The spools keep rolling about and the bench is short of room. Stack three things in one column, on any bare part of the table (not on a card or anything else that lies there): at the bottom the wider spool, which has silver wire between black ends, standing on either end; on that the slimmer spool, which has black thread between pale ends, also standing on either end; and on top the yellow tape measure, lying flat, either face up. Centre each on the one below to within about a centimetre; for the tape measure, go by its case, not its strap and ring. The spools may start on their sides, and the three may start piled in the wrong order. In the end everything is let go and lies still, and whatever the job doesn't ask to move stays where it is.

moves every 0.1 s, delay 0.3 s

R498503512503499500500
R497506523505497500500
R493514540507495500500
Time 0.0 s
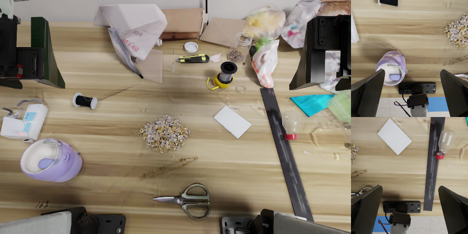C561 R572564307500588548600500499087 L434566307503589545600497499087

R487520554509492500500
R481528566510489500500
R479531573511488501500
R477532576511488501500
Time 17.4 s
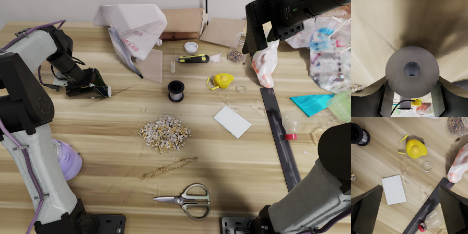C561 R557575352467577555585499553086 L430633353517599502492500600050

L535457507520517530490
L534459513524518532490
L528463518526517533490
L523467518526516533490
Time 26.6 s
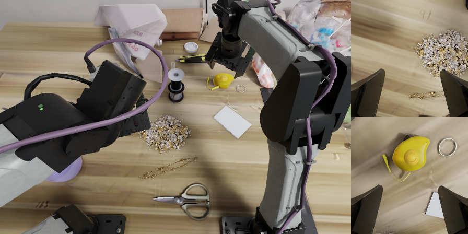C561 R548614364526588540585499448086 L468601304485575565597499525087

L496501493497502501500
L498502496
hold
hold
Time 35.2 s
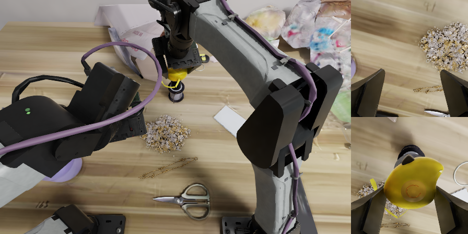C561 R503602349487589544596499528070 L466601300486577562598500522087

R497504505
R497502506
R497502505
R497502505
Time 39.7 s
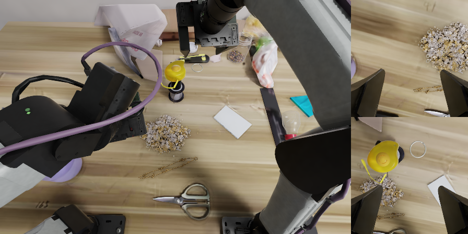C561 R519578347488582556599503516086 L466601300486577562598500522087

hold
hold
hold
hold
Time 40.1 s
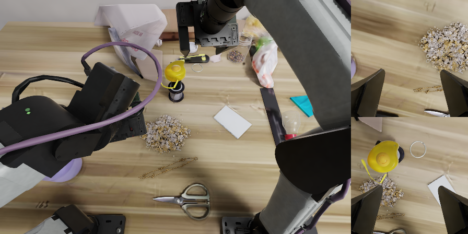C561 R519578347488582556599503516086 L466601300486577562598500522087

hold
hold
hold
hold
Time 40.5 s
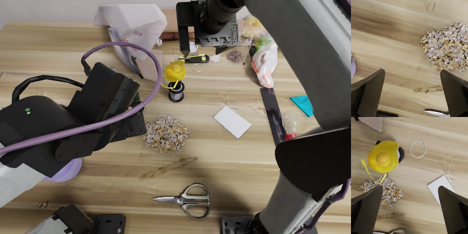C561 R519578347488582556599503516086 L466601300486577562598500522087

hold
hold
hold
hold
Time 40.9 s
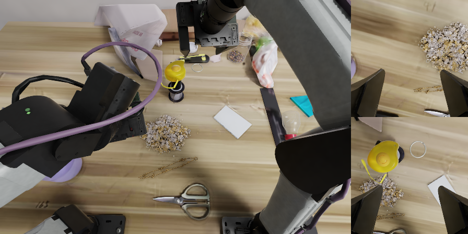C561 R519578347488582556599503516086 L466601300486577562598500522087

done
